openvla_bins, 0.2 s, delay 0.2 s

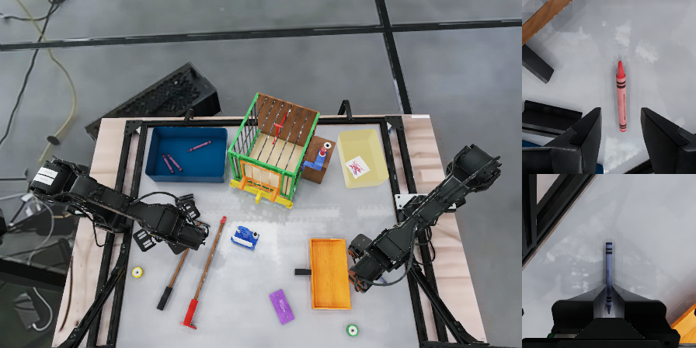R 337 286 975, 13 52 85, -75 61 -26, 6. L -280 153 1000, -19 12 97, -82 53 -22, 27. Camera 1026, -1 -40 -92

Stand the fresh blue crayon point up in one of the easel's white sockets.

115 116 110 137 115 129 0 128 128 128 128 128 128 91
